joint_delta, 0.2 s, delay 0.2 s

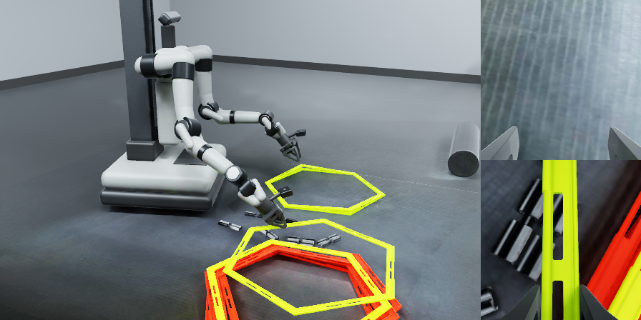R joints -6 20 26 -62 -19 12 -51, 546 -440 105, 62 22 -75, 34 -94 2, 23. L joints 3 4 -8 -97 1 52 -1, 592 143 155, 64 -8 -76, -14 -99 -1, 52. Torso joints 59. Base. Camera 584 -1937 897, -12 93 -34, 99 13 0

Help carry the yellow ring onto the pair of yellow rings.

R510500500504500505500477 L500500500500500501500501 B500500500
